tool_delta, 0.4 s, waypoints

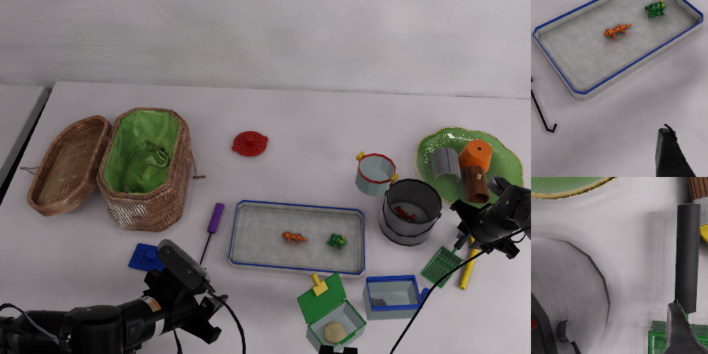R 411 890 547, -4 95 31, 72 24 -65, 26. L -85 750 359, 53 64 56, 73 0 -69, 34. Camera 957, 0 78 62, 100 0 0

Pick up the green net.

R500501543500500500499 L500500500500500500499
